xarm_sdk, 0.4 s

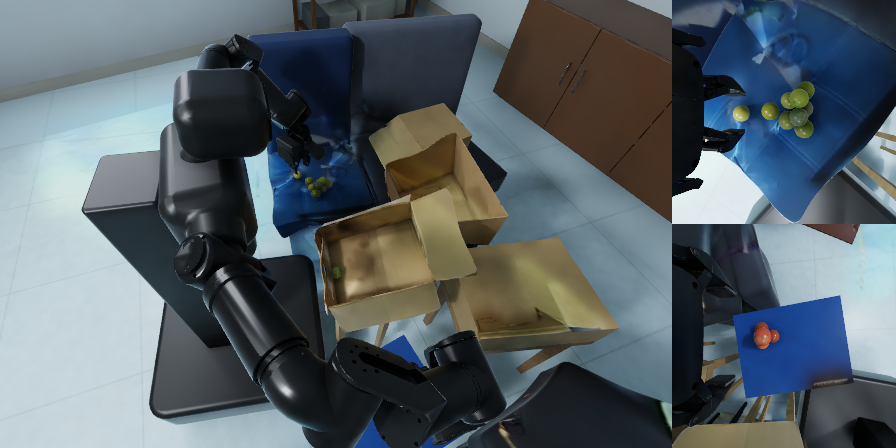R 352 -483 215, 0 0 -100, -3 100 0, 105. L 264 517 71, -1 1 -100, -85 -53 0, 55. Camera 110 -566 1126, 17 57 -80, 96 -28 0
right.set_servo_cartesian([351.8, -483.4, 215.3, 179.9, -0.2, -178.6])
right.set_gripper_position(850)
left.set_servo_cartesian([263.8, 516.6, 70.9, 179.9, 0.5, -58.0])
left.set_gripper_position(445)

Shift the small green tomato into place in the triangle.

right.set_servo_cartesian([352.0, -483.4, 215.3, 179.9, -0.2, -178.5])
left.set_servo_cartesian([287.7, 485.5, 70.8, 180.1, -0.4, -58.4])
left.set_gripper_position(469)
